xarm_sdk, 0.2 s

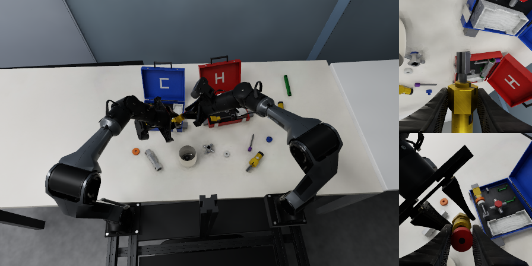R 306 40 212, 14 79 -59, 90 -34 -25, 24. L 304 87 162, 35 -55 -76, 94 25 24, 32. Camera -153 26 922, 47 -3 -88, -5 -100 0
right.set_servo_cartesian([305.8, 40.5, 211.8, -156.9, -50.0, 51.1])
right.set_gripper_position(203)
left.set_servo_cartesian([304.3, 87.5, 161.5, 162.2, 36.9, 94.0])
left.set_gripper_position(277)

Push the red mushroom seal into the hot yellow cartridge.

right.set_servo_cartesian([307.3, 44.5, 210.1, -157.4, -49.8, 52.2])
right.set_gripper_position(77)
left.set_servo_cartesian([304.3, 87.4, 161.4, 162.2, 36.9, 94.1])
left.set_gripper_position(158)
